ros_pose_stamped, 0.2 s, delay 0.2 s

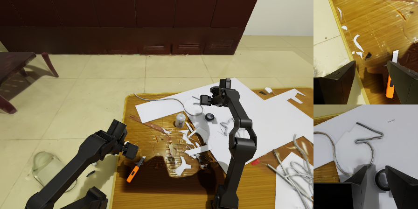R 543 -332 157, 59 4 -81, -3 -100 -7, 26. L 226 186 167, 45 -9 -89, -31 -95 -6, 46. Camera -93 16 817, 68 0 -73, 1 -100 1
right_pose: {position: {x: 0.5435, y: -0.3320, z: 0.1571}, orientation: {x: -0.950, y: 0.027, z: -0.310, w: 0.030}}
right_gripper: {position: 0.0258}
left_pose: {position: {x: 0.2256, y: 0.1862, z: 0.1672}, orientation: {x: 0.958, y: -0.161, z: 0.237, w: 0.010}}
left_gripper: {position: 0.0459}

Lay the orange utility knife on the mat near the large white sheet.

right_pose: {position: {x: 0.5436, y: -0.3316, z: 0.1572}, orientation: {x: -0.950, y: 0.027, z: -0.310, w: 0.030}}
right_gripper: {position: 0.0257}
left_pose: {position: {x: 0.1738, y: 0.1524, z: 0.0769}, orientation: {x: 0.964, y: -0.245, z: 0.107, w: 0.015}}
left_gripper: {position: 0.0460}
